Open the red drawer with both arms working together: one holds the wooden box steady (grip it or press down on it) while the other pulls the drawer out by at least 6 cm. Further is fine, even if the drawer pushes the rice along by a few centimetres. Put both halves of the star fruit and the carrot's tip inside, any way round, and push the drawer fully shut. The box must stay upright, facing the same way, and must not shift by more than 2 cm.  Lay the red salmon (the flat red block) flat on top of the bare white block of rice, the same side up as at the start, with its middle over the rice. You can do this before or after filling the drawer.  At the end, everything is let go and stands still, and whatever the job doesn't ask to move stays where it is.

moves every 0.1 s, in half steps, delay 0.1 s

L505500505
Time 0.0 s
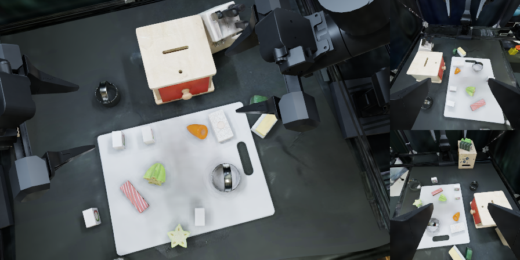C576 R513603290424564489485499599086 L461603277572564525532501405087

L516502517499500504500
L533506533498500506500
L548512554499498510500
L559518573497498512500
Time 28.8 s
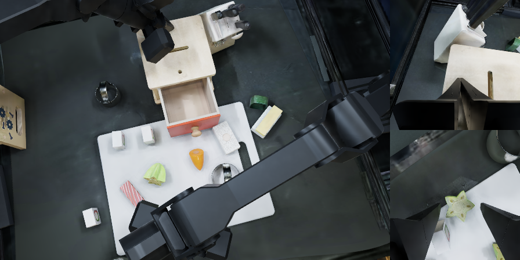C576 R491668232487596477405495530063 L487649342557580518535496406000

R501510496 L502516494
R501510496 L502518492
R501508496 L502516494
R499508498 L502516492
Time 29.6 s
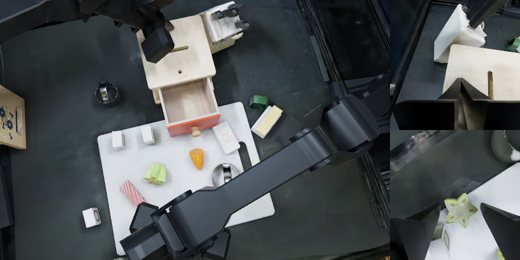C576 R490671231487596477405495530063 L487649342557580518535496406000

L502516494
L502516492
L502516494
L502516494
L502516494
L502516494
L502516492
L502516492
L502516494
L502516492
L502516494
L502516494
R500502500502500501495 L502514494
R501500498500500500495 L502516494
R500500500500500500492 L502514494
R499500502500500500492 L502516494
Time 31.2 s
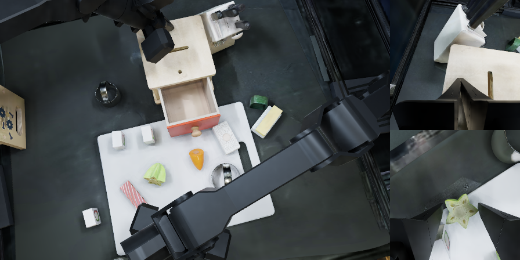C576 R490671231487596477405494529055 L487649342557580518535496406000

R502502501501500498492 L502516494
R500502500500500500492 L502516494
R501500498500500500492 L502516494
R501502502500500500492 L502516494
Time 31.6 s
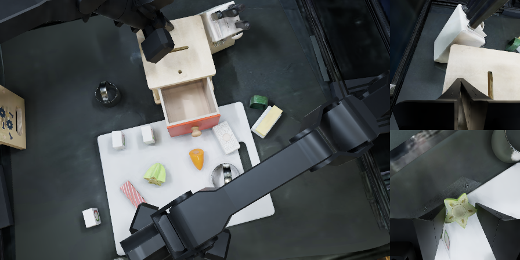C576 R490671231487596477405494530043 L487649342557580518535496406000

R500500500500498500492 L504516493
R500500500500500500495 L502516494
R500500500500500500495 L502516494
R501460504504490507506 L502516494
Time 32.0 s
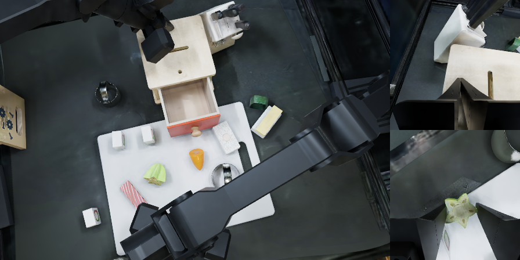C576 R490671231487596477405494530042 L487649342557580518535496406000

R502420507509480515500 L502516494
R502396517509476521500 L502514494
R504400526511478521500 L501514496
R507424553517478515500 L502516494
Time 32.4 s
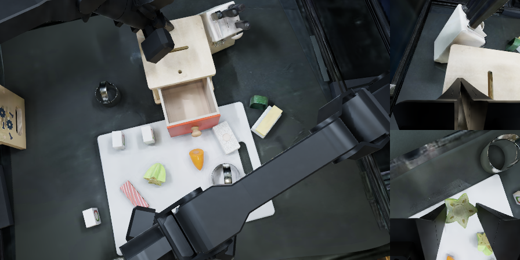C576 R491656233480596479403484517042 L487649342557580518535496406000

R509440577522478510500 L502514492
R505470553515488504500 L502518492
R502492517506496502500 L502516494
R503502497 L502516494
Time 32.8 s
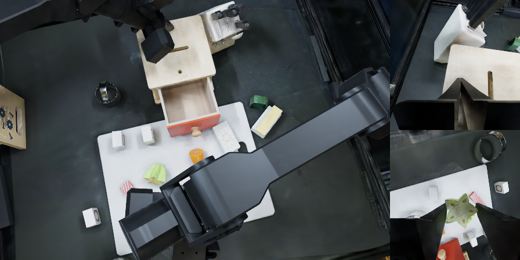C576 R491645244476596487403476503042 L487649342557580518535496406000

L502518494
L502516494
L502516494
L499516496
L502516494
R498500516504500499500 L502516494
R492506554513496497500 L502516494
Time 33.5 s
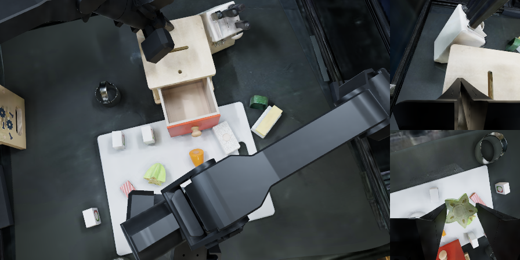C576 R491646243476596487403477503042 L487649342557580518535496406000

R491506605524490494500 L501516496
R494510647534484490500 L502514494
R504506673537482485500 L504516493
R517504680537480479500 L502516492
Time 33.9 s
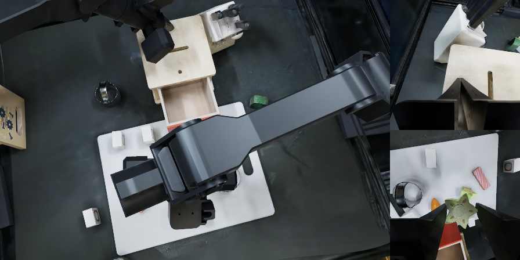C576 R490647270483598504402484490042 L487649342557580518535496406000

R530500671534478474500 L500516494
R535498650527480474500 L501516496
R536496615521484476500 L504516493
R525498569512490485500 L502516494
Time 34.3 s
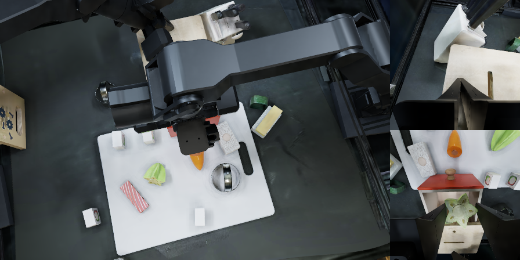C576 R496646301498598522403504475042 L487649342557580518535496406000

R512498526504494493500 L500514494
R503498505 L502516492
L502516494
L502514494
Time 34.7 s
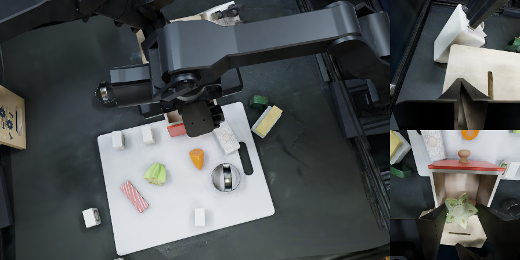C576 R497645304500597523404507473042 L487649342557580518535496406000

L502514494
L501516496
L502514494
L502516494
L502516494
L502518492
L502516494
L502516494
L501514496
L502516494
L502516494
L502518492
L502516494
L502516494
L502516494
L502516494
R502512501 L502516492
R500526500 L502516494
R502532501 L502516494
R499530502 L502516494
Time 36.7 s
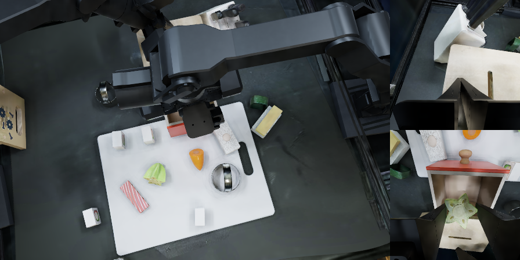C576 R497648304501597523404508473042 L487649342557580518535496406000

R501526502 L502516494
R499528502499502502500 L502516494
R500524500 L500518494
R501520504 L500518494
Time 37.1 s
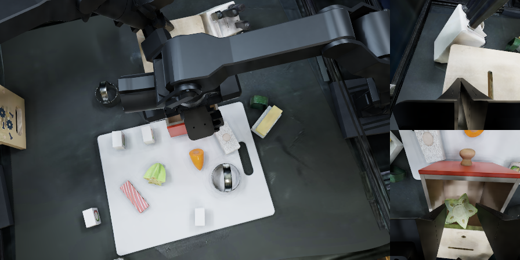C576 R498654305501597523404507473042 L487649342557580518535496406000

R500518508 L504518493
R497516510 L502518492
R498514508 L502516494
R498514508 L502516494
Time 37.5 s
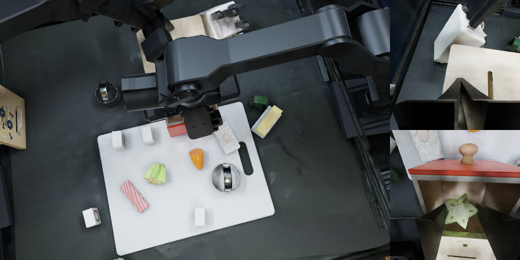C576 R497658306500597523404506474042 L487649342557580518535496406000

R500514508 L500518494
R498512506 L502518492
R498512506 L502516494
R500510506 L502514494
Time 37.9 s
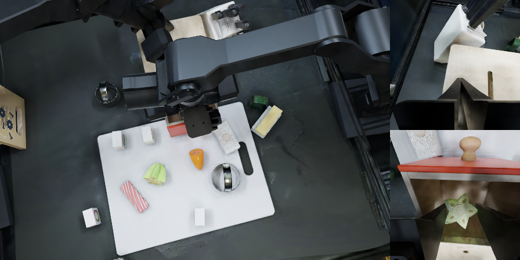C576 R497660307500597523404506474042 L487649342557580518535496406000

R501510504 L502514494
R501510504 L502516492
R501510504 L502514494
R499508504 L502518494
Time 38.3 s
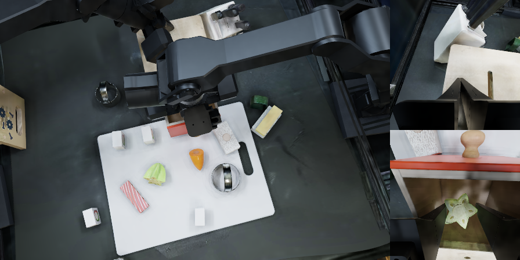C576 R497662308500597523404506474042 L487649342557580518535496406000

R499508504 L502516494
R498508506 L502516494
R499510504 L502516494
R499510504 L501514496
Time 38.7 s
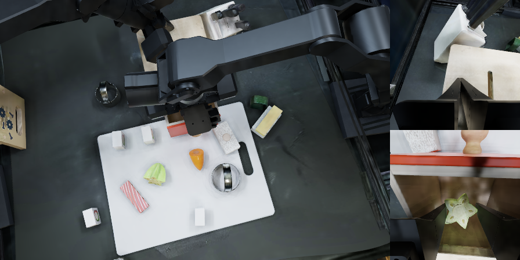C576 R497663309500597523404506474042 L487649342557580518535496406000

R499510504 L502518494
R501506502 L502514494
L502514494
L502516494
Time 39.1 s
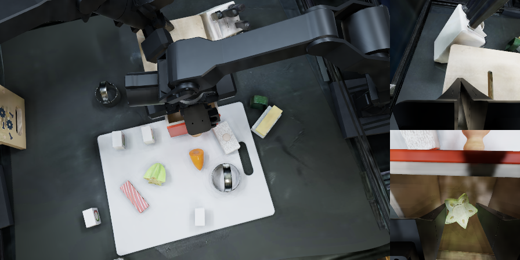C576 R497665309500597523404506474042 L487649342557580518535496407000

L502516494
L502516494
L502516494
L502518492
L502514494
L502516492
R499500502500500500514 L502516494
R499500502501500498513 L502516494
R500500500500500500507 L502516494
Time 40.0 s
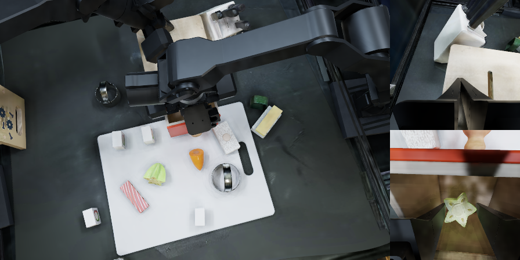C576 R497665310500597523404507474057 L487649342557580518535496406000

L501514496
L502514494
L502514494
L501516496
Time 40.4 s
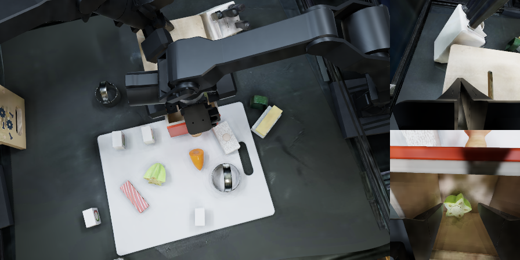C576 R497665310501597523404507474054 L487649342557580518535496407000

R499470487494502500500 L502516494
R502436476485502500500 L502518492
R502418468479500501500 L502516494
R502420469479502501500 L500518494
R481426445478510507500 L502516494
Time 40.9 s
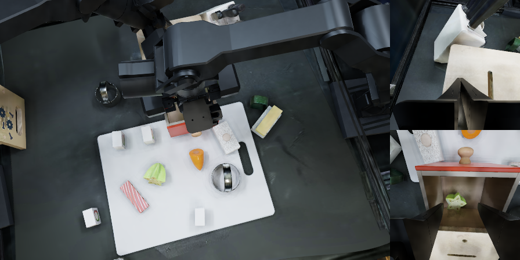C576 R497653305500599513404504474054 L487649342557580518535496406000

R463424420476518512500 L502516494
R475458444485512509500 L502516494
R492486483495504503500 L502516494
R501504504 L502516492
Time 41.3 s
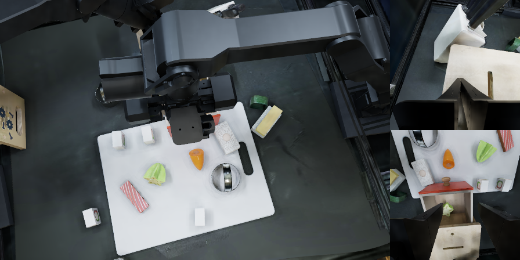C576 R492642294495600501402495482054 L487649342557580518535496406000

L502516494
L502518494
L502516494
L502516494
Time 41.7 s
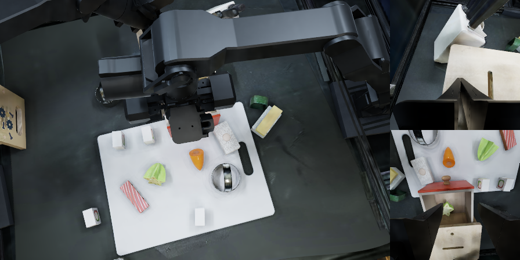C576 R492642294496600501402496482054 L487649342557580518535496407000

L502514492
L502516494
L502516494
L502516494
L501516496
L502516494
R491508487495504503500 L502516494
R470528457482518506500 L502516494
R447554420467532506500 L502518492
R437570395458540503500 L502516494
R441570387454540500500 L500518494
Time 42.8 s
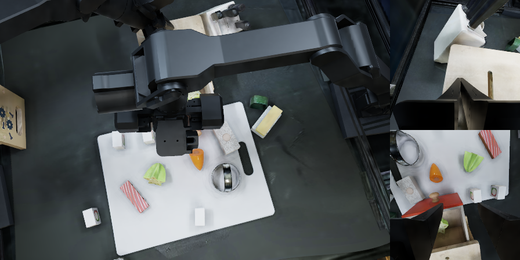C576 R486650284492599488400492498054 L487649342557580518535496406000

R454556401459534498500 L502516494
R472538433472522497500 L502516494
R489516472488508499500 L501514496
R497502495 L502518492
